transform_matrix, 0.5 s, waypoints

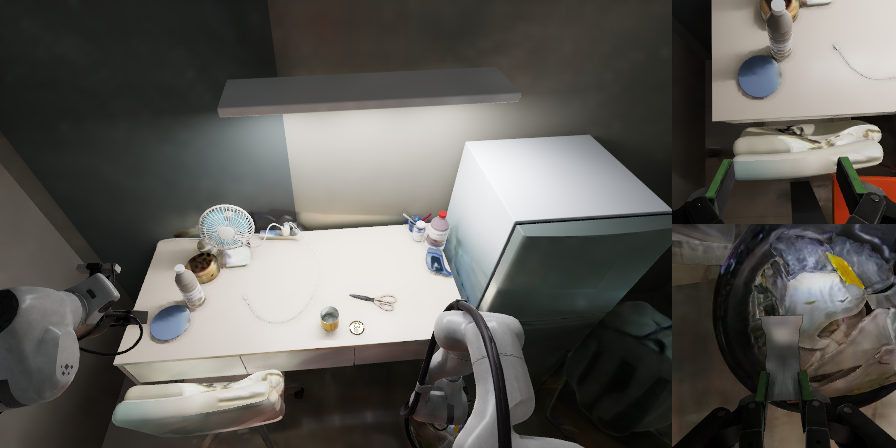R 335 -436 342, 0 0 -100, -100 -8 0, 29. L 350 436 1124, 47 0 -88, -2 -100 -1, 91. Camera -113 -42 1866, 70 -4 -71, -7 -100 -2
right matrix: 0.083 -0.997 0.003 0.335 -0.997 -0.083 0.000 -0.436 0.000 -0.003 -1.000 0.342; gripper: 0.029
left matrix: 0.881 -0.024 0.473 0.350 -0.026 -1.000 -0.002 0.436 0.473 -0.011 -0.881 1.124; gripper: 0.091

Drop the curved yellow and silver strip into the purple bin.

right matrix: 0.083 -0.997 0.004 0.333 -0.997 -0.083 -0.002 -0.436 0.002 -0.004 -1.000 0.344; gripper: 0.010
